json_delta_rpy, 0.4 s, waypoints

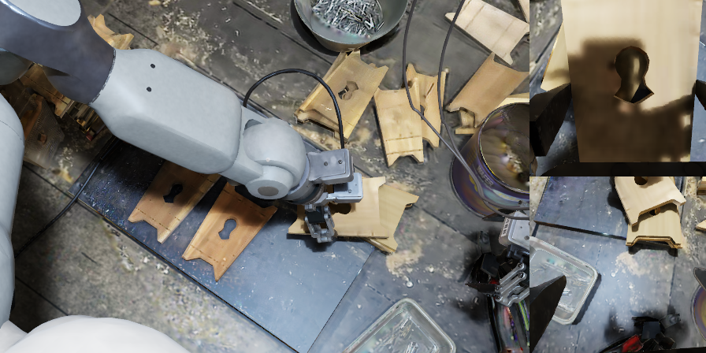R 441 -141 242, -14 52 -84, 97 26 0, 100. L 419 71 104, 23 -30 -93, -80 -59 -1, 92. Camera 114 5 1186, 25 17 -95, 57 -82 0

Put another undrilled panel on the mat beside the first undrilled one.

{"right": {"position": {"x": 0.0, "y": 0.2, "z": 0.1}, "grip": 1.00}, "left": {"position": {"x": -61.7, "y": 8.2, "z": -4.8}, "rotation": {"roll": -0.1, "pitch": 0.6, "yaw": 24.8}, "grip": 0.70}}
